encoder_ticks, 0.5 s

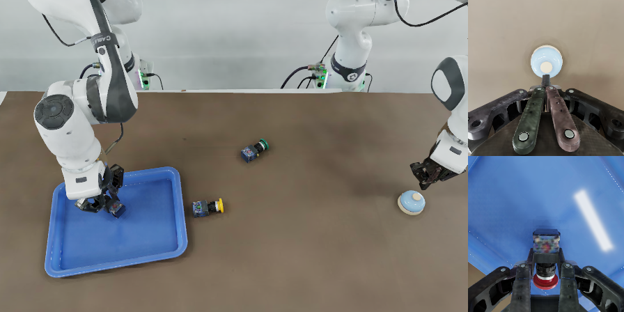R joints 1 14 6 -117 0 132 -47, 584 -318 48, -1 3 -100, 83 -56 -3, 32. L joints 4 6 -3 -120 0 127 2, 559 471 93, -1 -1 -100, 6 -100 1, 0. Camera 1040 -18 874, -59 1 -81, 1 100 1
2056,2210,2119,715,2046,3555,1511,32,2097,2114,2015,682,2047,3490,2071,0

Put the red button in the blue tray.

2059,2235,2113,723,2017,3573,1499,0,2097,2114,2015,682,2047,3490,2071,0
